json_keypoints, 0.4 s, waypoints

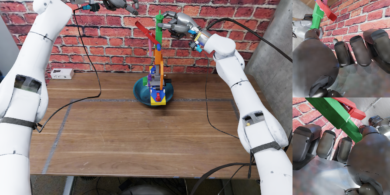R 778 -31 527, -2 100 -1, -100 -2 2, 23, tips -19 -139 246, -16 -172 247, -3 -137 150, 18 -140 143, 34 -151 127. L 774 66 580, 4 -66 -75, 100 4 2, 41, tips -48 141 239, -47 190 238, -19 146 142, 0 150 131, 19 159 122. Camera 41 8 890, 66 1 -75, 2 -100 0
{"right": {"points": [780.2, -150.7, 529.0, 799.7, -30.3, 526.9, 756.3, -31.1, 528.0], "thumb": [-18.7, -139.4, 246.1], "index": [-16.5, -171.9, 246.9], "middle": [-3.3, -137.1, 150.1], "ring": [18.2, -140.3, 142.8], "little": [34.3, -151.4, 126.6]}, "left": {"points": [769.3, 145.6, 669.5, 804.1, 67.3, 580.2, 743.4, 65.2, 579.1], "thumb": [-48.3, 140.8, 238.8], "index": [-47.1, 189.5, 238.3], "middle": [-19.1, 145.8, 141.9], "ring": [0.0, 150.1, 131.3], "little": [18.9, 158.8, 122.1]}}

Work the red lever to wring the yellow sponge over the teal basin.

{"right": {"points": [778.5, -150.0, 541.6, 786.3, -29.9, 542.2, 766.3, -30.3, 542.2], "index": [-16.4, -171.6, 246.8], "middle": [-3.4, -137.2, 150.0]}, "left": {"points": [769.6, 146.4, 669.0, 805.7, 67.3, 580.4, 742.2, 65.5, 578.9], "thumb": [-47.9, 141.6, 238.6], "index": [-46.8, 188.7, 238.2]}}
